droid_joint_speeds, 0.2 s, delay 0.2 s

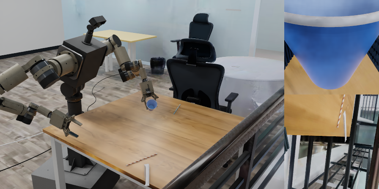R joints 63 -44 46 118 -98 -59 -152, 223 -447 104, 93 1 -36, 36 0 93, 76. L joints -148 -112 151 -82 -9 97 -10, 476 68 82, 34 -22 -91, -82 -55 -17, 59. Camera 1062 -1740 869, -32 88 -34, 94 34 0

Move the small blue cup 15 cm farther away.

[0.00, 0.00, 0.00, 0.00, 0.00, 0.00, 0.00, 0.00, 0.50, 0.24, -0.08, -0.11, 0.67, -1.18, -0.32, 0.24]
